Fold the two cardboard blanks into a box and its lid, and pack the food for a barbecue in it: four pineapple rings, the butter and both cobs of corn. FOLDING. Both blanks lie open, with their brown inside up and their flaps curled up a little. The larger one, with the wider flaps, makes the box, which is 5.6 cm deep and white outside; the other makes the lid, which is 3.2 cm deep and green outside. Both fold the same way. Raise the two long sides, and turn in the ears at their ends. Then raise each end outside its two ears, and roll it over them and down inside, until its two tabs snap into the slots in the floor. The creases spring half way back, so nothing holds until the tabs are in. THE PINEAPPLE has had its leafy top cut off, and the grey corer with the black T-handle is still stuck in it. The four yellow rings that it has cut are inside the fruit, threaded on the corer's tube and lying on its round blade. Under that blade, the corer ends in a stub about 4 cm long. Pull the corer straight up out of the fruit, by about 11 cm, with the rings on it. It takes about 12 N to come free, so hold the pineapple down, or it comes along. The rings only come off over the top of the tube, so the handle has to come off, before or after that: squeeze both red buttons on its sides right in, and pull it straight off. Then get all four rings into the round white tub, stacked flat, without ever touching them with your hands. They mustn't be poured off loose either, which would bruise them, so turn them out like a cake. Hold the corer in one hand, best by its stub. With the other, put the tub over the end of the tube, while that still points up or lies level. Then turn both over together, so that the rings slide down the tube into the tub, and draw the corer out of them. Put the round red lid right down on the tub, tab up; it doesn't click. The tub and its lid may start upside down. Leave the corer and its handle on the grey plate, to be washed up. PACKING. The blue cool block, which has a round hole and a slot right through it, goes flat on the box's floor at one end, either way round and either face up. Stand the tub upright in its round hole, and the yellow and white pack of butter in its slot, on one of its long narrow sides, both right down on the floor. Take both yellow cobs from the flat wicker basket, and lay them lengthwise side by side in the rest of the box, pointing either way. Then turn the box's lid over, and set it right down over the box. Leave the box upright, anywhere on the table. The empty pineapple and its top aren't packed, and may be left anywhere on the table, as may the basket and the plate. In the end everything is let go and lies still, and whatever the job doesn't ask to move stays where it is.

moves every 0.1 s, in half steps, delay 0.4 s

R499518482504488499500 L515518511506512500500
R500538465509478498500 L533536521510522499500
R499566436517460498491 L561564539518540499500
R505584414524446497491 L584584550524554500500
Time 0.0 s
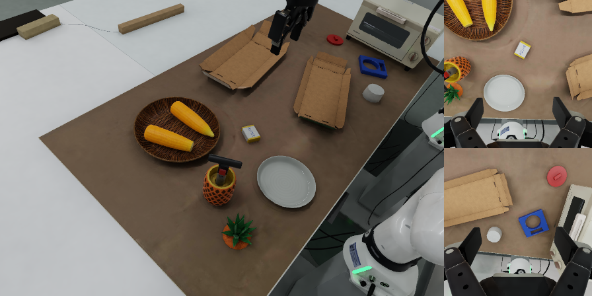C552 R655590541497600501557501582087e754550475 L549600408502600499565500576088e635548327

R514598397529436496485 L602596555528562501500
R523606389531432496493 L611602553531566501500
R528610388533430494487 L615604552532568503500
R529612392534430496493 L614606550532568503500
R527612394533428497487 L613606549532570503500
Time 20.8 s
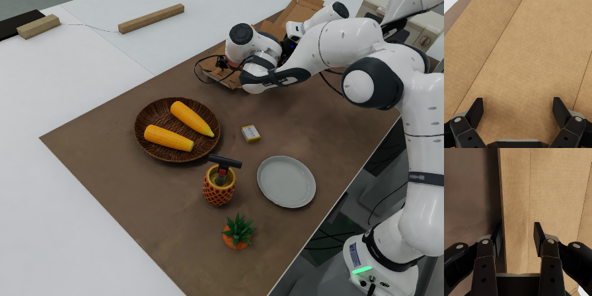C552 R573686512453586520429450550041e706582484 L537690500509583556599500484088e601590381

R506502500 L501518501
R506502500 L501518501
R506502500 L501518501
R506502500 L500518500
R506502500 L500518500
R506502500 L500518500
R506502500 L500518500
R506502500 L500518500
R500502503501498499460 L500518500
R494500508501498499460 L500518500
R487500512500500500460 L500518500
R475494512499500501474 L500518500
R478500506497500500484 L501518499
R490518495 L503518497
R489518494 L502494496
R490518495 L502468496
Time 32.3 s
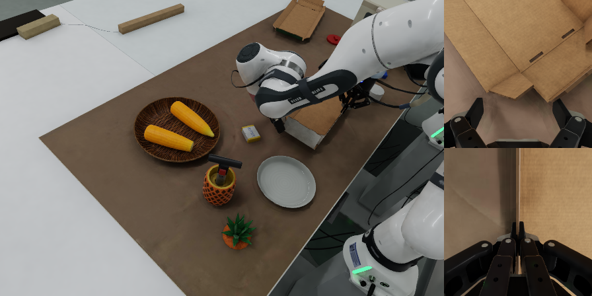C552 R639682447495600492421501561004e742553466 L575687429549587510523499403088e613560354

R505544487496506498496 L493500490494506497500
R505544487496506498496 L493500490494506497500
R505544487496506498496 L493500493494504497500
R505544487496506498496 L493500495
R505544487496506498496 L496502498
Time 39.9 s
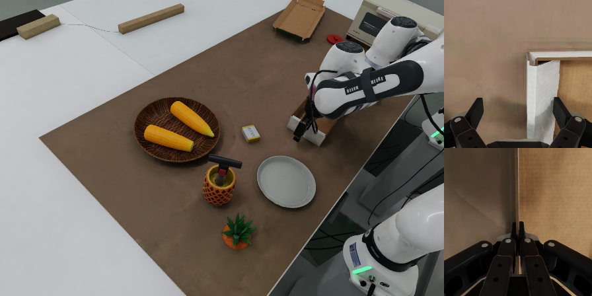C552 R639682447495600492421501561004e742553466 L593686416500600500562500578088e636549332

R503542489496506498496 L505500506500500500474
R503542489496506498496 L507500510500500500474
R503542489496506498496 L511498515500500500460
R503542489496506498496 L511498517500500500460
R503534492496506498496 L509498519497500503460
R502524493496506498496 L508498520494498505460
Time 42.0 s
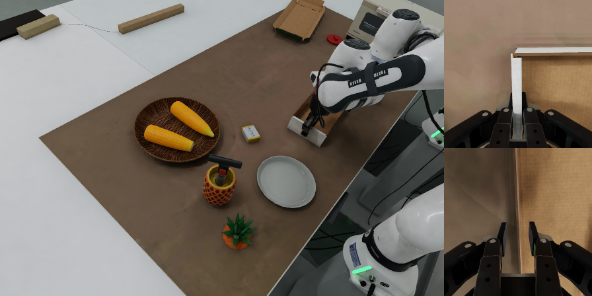C552 R639677447496600491422503563030e745552465 L597686418497600497561504579010e636549333

R546506586479500522514 L494532511494502503491
R555514610475500529531 L494532511494502503491
R564516626473500533519 L494532511494502503491
R561512620476500533529 L494532511494502503491
R556508609479502530517 L494532511494502503491
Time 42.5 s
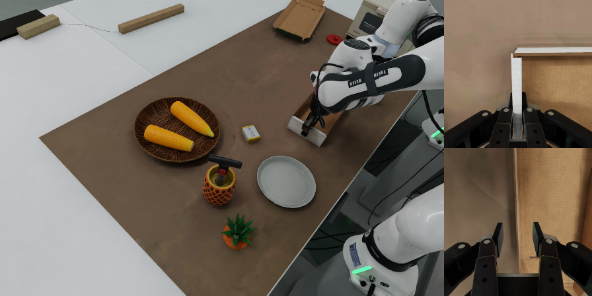C552 R642667451494599486422504563039e753549463 L597686418497600497561504579010e636549333

R540502580483502526517 L494532511494502503491
R527498556489500521506 L494532511494502503491
R513492529495500515505 L494532511494502503491
R502486511498500510500 L494532511494502503491
R496484501500500508500 L494532511494502503491
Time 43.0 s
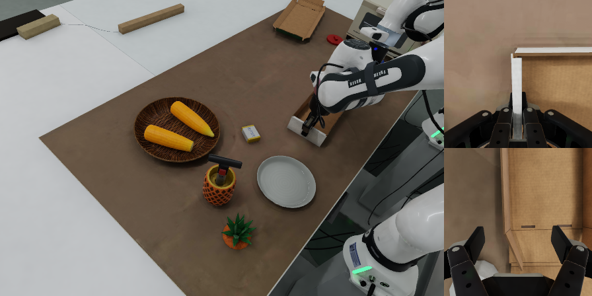C552 R654673474479592466422504562081e761548465 L597686418497600497561504579010e636549333

R494482500500502508500 L494532511494502503491
R494482500500502506500 L494532511494502503491
R496484501500502506500 L494532511494502503491
R497486500 L494532511494502503491
R500490500 L494532511494502503491
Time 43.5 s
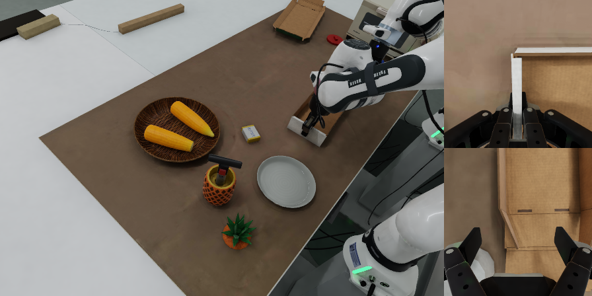C552 R657675480474589463421502561087e763548466 L597686418497600497561504579010e636549333

R500496500 L494532511494502503491
L494532511494502503491
L494532511494502503491
L494532511494502503491
L494532511494502503491
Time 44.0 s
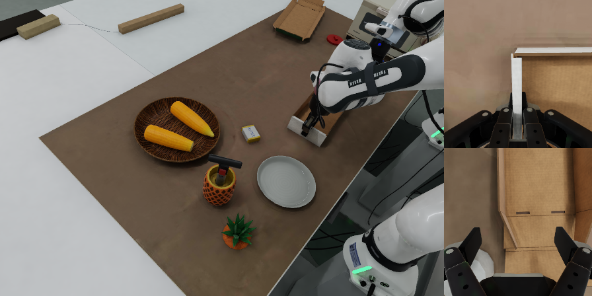C552 R656673480471588463421501562087e764548465 L597686418497600497561504579010e636549333

L494532511494502503491
L494532511494502503491
R497502503 L494532511494502503491
L494532511494502503491
L494532511494502503491
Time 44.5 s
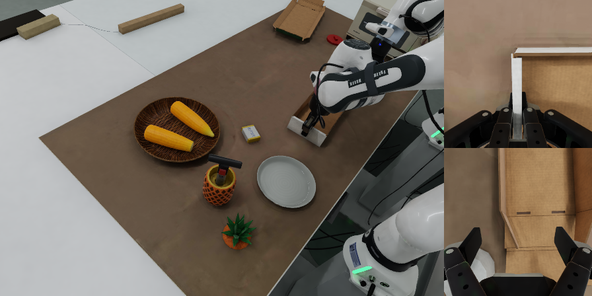C552 R656672480471588463421500562087e765548465 L597686418497600497561504579010e636549333

L494532511494504503491
L494532511494504503491
L494532511494504503491
L494532511494504503491
L494532511494504503491
L494532511494504503491
L494532511494504503491
L494532511494504503491
R494522500509498495500 L494532511494504503491
R491546502516496488500 L494532511494504503491
R487558504521496484500 L494532511494504503491
R483560502521498481500 L494532511494504503491
R467540511518500484500 L494532511494504503491
R452522519516500485500 L494532511494504503491
R445508526513502488500 L494532511494504503491
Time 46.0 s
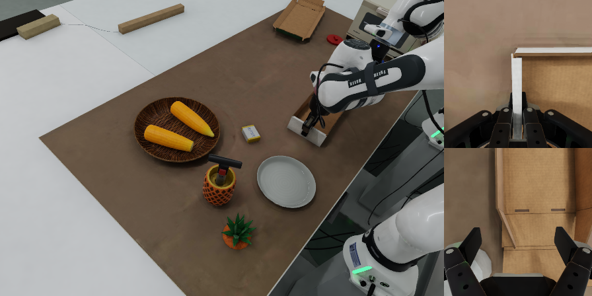C552 R656674480472590465421499561087e763548466 L597686418497600497561504579010e636549333

R444504527512502489500 L494532511494504503491
R463482528510504488500 L494532511494504503491
R482460528510504488500 L494532511494504503491
R493450531509504489500 L494532511494504503491
R501448537507504490500 L494532511494504503491
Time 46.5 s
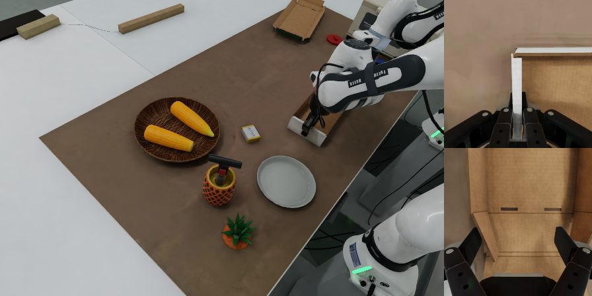C552 R651682482481595476419499559087e753549468 L597686418497600497561504579010e636549333

R505466544503504492500 L494532511494504503491
R508484550502504493500 L494532511494504503491
R510510540502502493500 L494532511494504503491
R512532527502500493500 L494532511494504503491
R512542508502500493500 L494532511494504503491
